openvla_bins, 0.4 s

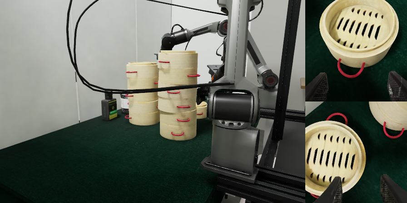R 39 -97 1146, -14 80 58, 93 -9 35, 41. L 219 -4 917, -22 51 83, 96 -6 29, 62. Camera 289, 0 -98 -22

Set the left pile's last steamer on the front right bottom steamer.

128 128 128 128 128 128 106 126 134 127 127 123 126 159
